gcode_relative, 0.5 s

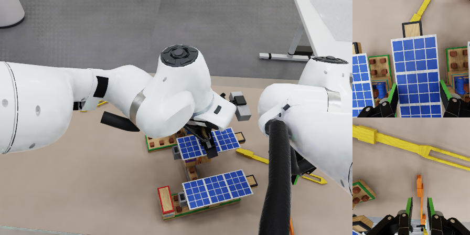R 365 -307 68, -29 0 -96, 0 -100 1, 30. L 429 -81 116, 11 -23 -97, -95 -32 -3, 72. Camera 7 -29 738, 63 5 -77, 8 -100 0

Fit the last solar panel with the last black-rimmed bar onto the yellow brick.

T1 G91 G1 X0.0 Y0.0 Z0.0 A0.0 B0.0 C0.0 S30.6
T2 G91 G1 X-0.3 Y-0.1 Z-2.4 A0.0 B0.0 C0.0 S32.3
